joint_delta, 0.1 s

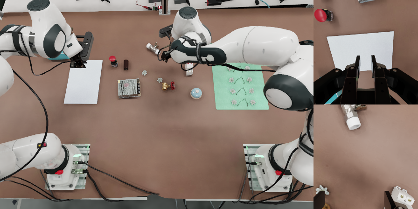R joints 43 35 -1 -93 3 136 11, 537 -39 118, 8 11 -99, 48 -87 -6, 88. L joints 16 -17 -30 -140 -11 124 89, 430 405 246, 0 1 -100, -99 10 0, 23. Camera -53 25 1032, 33 3 -94, 0 -100 -3

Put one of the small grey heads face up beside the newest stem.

R559615501664486475576501 L500500500500500500500499
